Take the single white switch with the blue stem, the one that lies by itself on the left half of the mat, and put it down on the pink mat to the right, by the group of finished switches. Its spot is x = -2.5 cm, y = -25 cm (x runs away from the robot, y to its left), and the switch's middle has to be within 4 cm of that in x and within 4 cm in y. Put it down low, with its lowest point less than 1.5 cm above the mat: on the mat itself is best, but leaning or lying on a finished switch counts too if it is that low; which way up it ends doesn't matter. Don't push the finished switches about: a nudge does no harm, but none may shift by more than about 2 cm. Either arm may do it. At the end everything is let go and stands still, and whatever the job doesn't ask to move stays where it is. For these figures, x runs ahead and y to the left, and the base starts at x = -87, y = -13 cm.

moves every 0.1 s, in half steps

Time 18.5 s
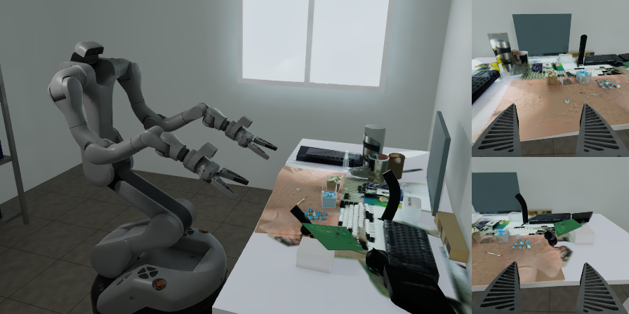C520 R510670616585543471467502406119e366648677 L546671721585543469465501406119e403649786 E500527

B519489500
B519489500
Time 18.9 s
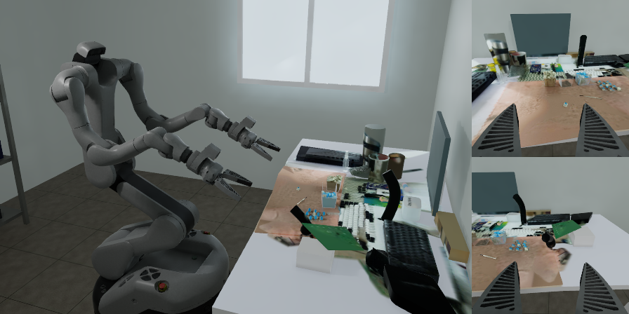C520 R514670612585543471467502406119e369648674 L549671718585543469465501406119e406649782 E500527

B519489500
B519489500
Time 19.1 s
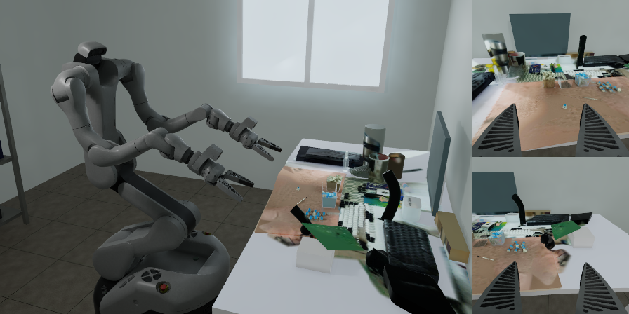C520 R515670610585543471467502406119e371648672 L551671716585543469465501406119e408649781 E500527

B519489500
B519489500
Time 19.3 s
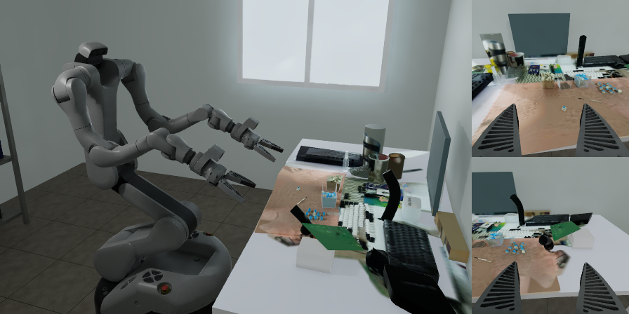C520 R517670609585543471467502406119e373648670 L553671714585543469465501406119e409649779 E500527

B519489500
B519488500
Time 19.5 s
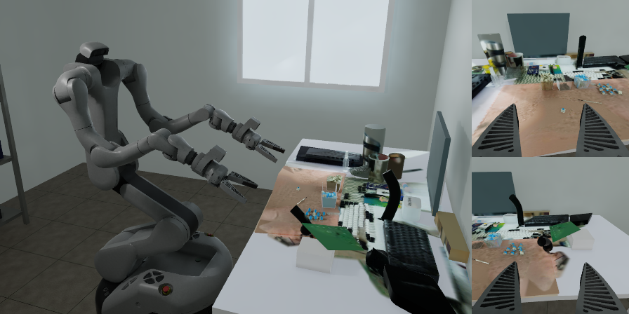C520 R518670607585543471467502406119e374648669 L554671713585543469465501406119e411649778 E500527

B519488500
B519488500
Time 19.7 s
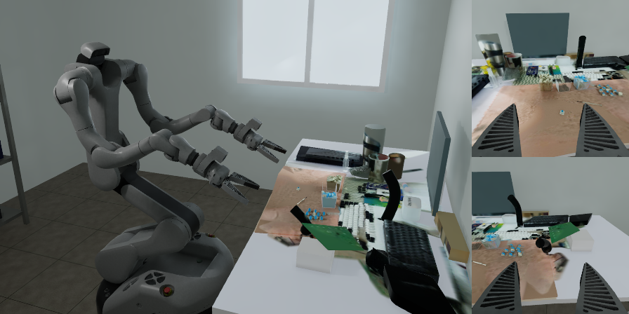C520 R520670605585543471467502406119e376648666 L556671711585543469465501406119e413649775 E500527

B519489500
B519489500
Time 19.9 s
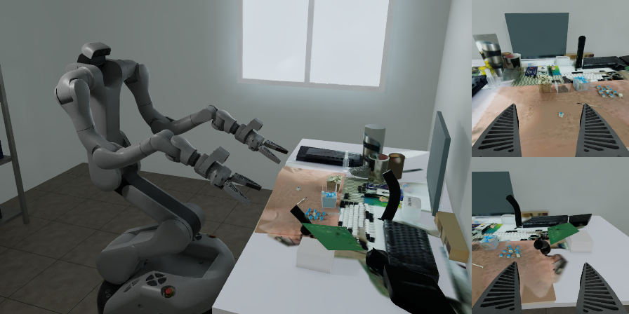C520 R522670603585543471467502406119e378648665 L558671709585543469465501406119e414649773 E500527

B519489500
B519489500
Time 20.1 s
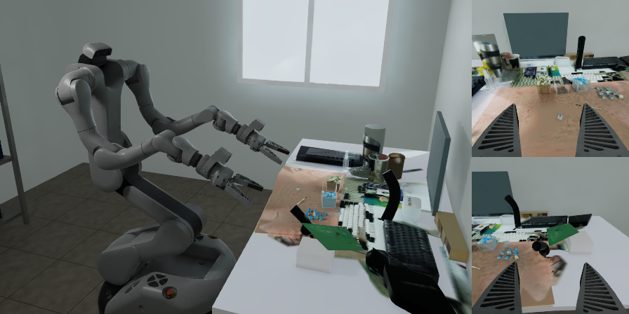C520 R523670602585543471467502406119e379648663 L559671707585543469465501406119e416649772 E500527

B519489500
B520489500
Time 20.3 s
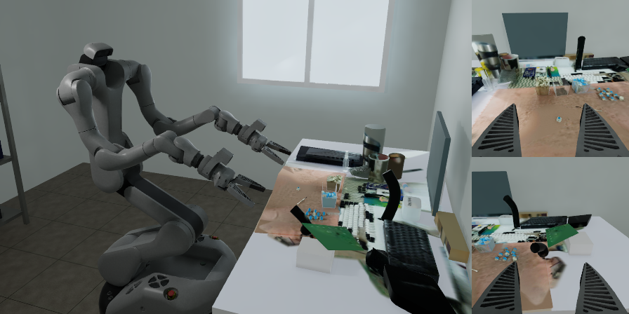C520 R525670600585543471467502406119e381648661 L561671706585543469465501406119e417649770 E500527

B520489500
B520489500
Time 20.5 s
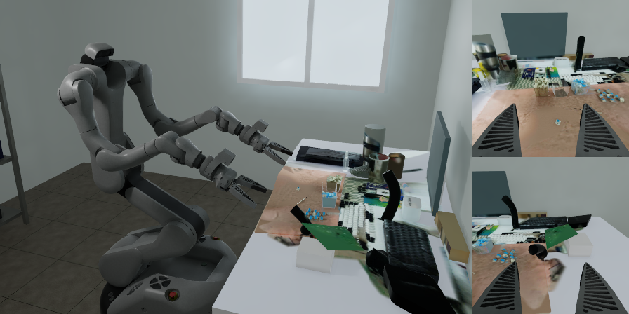C520 R527670598585543471467502406119e383648659 L563671703585543469465501406119e420649768 E500527

B519489500
B519489500
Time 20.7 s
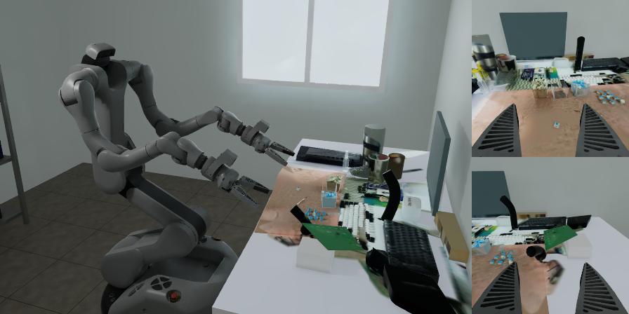C520 R529670596585543471467502406119e385648657 L565671702585543469465501406119e421649766 E500527

B519489500
B519489500
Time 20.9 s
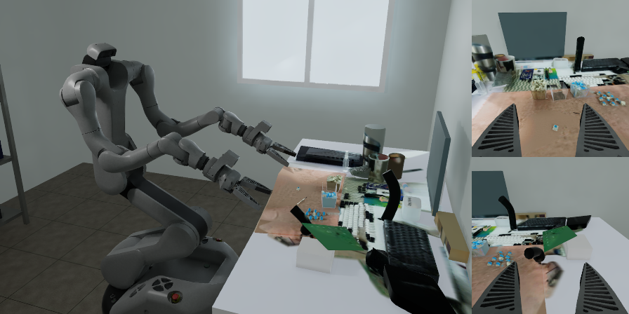C520 R530670595585543471467502406119e386648656 L566671700585543469465501406119e423649765 E500527

B519488500
B519488500
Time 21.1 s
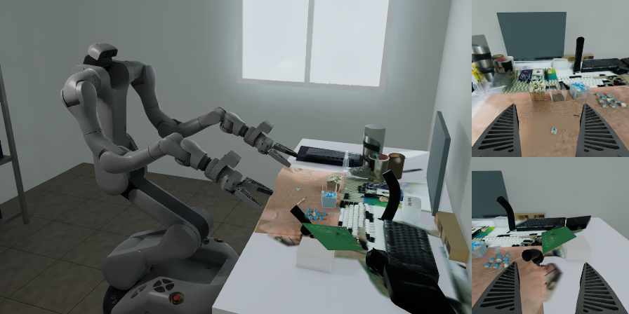C520 R532670592585543471467502406119e388648654 L568671698585543469465501406119e425649763 E500527

B519488500
B519489500
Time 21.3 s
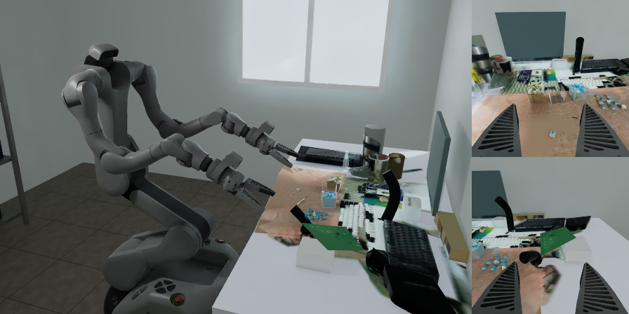C520 R534670590585543471467502406119e390648652 L570671696585543469465501406119e426649761 E500527

B519489500
B519489500
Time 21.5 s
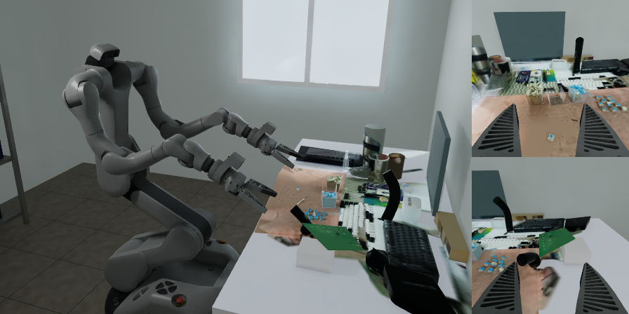C520 R536670589585543471467502406119e391648650 L572671694585543469465501406119e428649759 E500527

B519489500
B519489500
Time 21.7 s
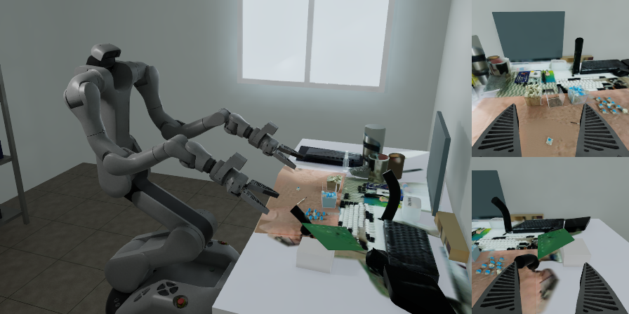C520 R537670587585543471467502406119e393648648 L573671693585543469465501406119e430649757 E500527

B519489500
B519489500
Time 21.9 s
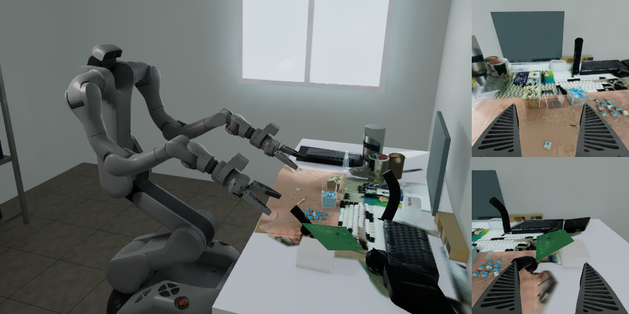C520 R539670585585543471467502406119e395648647 L575671691585543469465501406119e432649755 E500527

B519489500
B519489500
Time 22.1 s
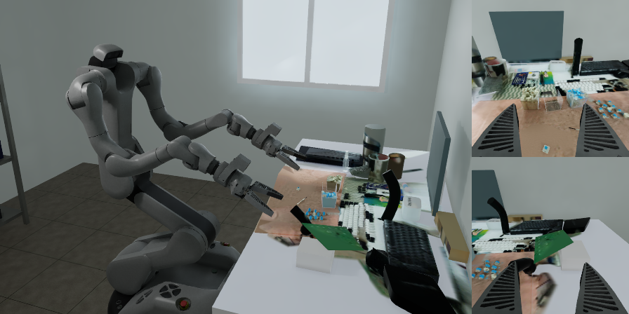C520 R541670583585543471467502406119e397648645 L577671689585543469465501406119e433649754 E500527

B519489500
B519489500
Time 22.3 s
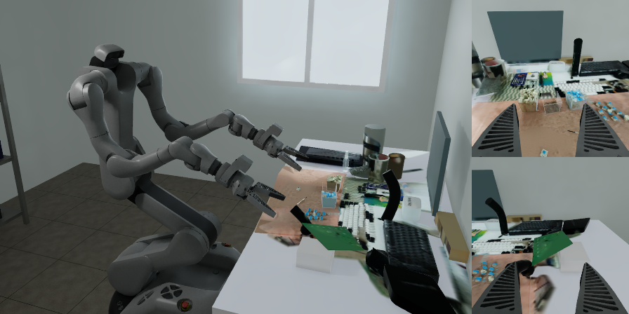C520 R542670582585543471467502406119e398648643 L578671688585543469465501406119e435649752 E500527

B519489500
B515491500
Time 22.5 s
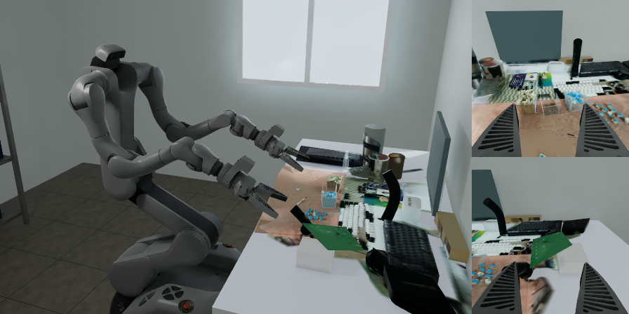C520 R544670580585543471467502406119e400648641 L580671685585543469465501406119e437649750 E500527

B511493500
B506495500
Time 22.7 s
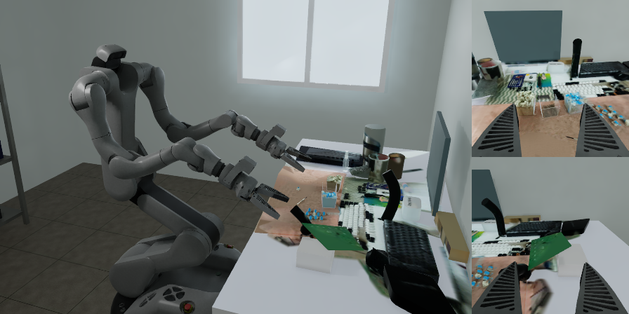C520 R545670579585543471467502406119e401648640 L581671684585543469465501406119e438649749 E500527

hold
hold
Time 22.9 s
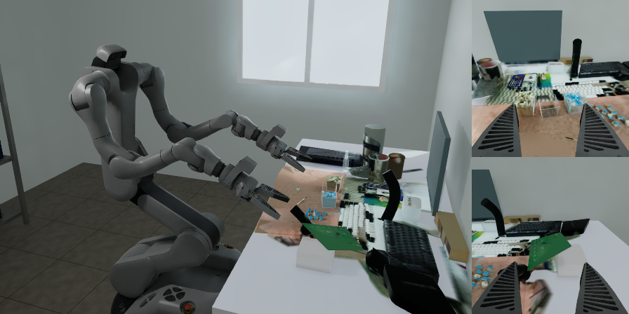C520 R545670578585543471467502406119e401648640 L581671684585543469465501406119e438649749 E500527

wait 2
L491512511501508504485
L482528521505516509485
